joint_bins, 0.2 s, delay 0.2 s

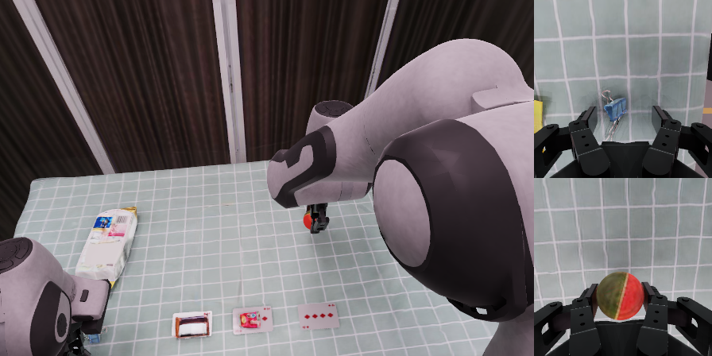R joints 12 14 -2 -135 4 148 47, 503 -164 87, -2 3 -100, -100 -6 2, 45. L joints 41 -3 -26 -176 2 172 57, 271 329 35, -2 2 -100, -100 -2 2, 61. Camera 9 -36 809, 66 -2 -75, -4 -100 -1

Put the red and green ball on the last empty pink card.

128 119 130 114 128 133 130 17 127 128 128 128 123 127 131 184
